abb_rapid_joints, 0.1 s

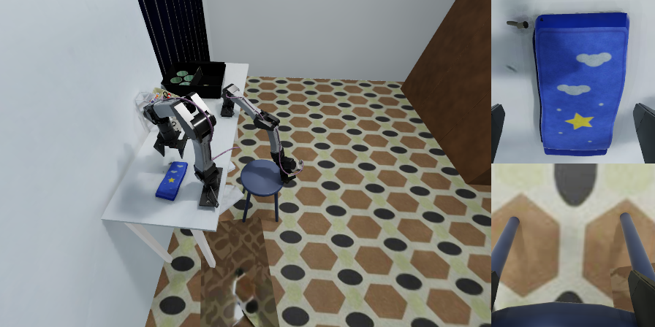R joints 146 202 131 8 -19 -32, -425 -72 -406, -54 -3 -84, -5 100 -1, 87. L joints -35 84 57 -61 4 59, 198 193 94, 0 -8 -100, -100 7 0, 86. Camera -197 831 846, 5 -63 -78, -100 -7 0
T_ROB_R: MoveAbsJ [146.4,202.1,131.3,8.2,-19.1,-31.8], vmax, fine, tool0;
T_ROB_R: g_MoveTo 86.9;
T_ROB_L: MoveAbsJ [-35.2,83.6,57.2,-61.1,4.1,58.7], vmax, fine, tool0;
T_ROB_L: g_MoveTo 86.5;

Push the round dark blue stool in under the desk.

T_ROB_R: MoveAbsJ [144.2,200.7,126.6,8.0,-17.1,-32.6], vmax, fine, tool0;
T_ROB_R: g_MoveTo 87.0;
T_ROB_L: g_MoveTo 87.0;
